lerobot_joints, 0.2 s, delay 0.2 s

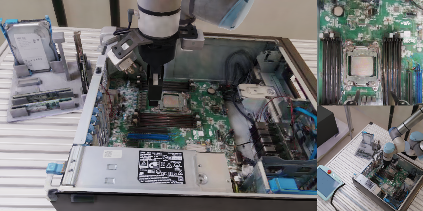R joints 53 -99 141 -134 -89 56, 341 -90 72, 0 0 -100, 100 -6 0, 50. Camera 759 -129 472, -69 9 -72, 6 100 7
{"j1.pos": 53.4, "j2.pos": -98.7, "j3.pos": 140.7, "j4.pos": -133.9, "j5.pos": -89.1, "j6.pos": 55.6, "grip.pos": 56}

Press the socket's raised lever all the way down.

{"j1.pos": 50.0, "j2.pos": -98.9, "j3.pos": 138.7, "j4.pos": -131.7, "j5.pos": -89.1, "j6.pos": 52.3, "grip.pos": 100}
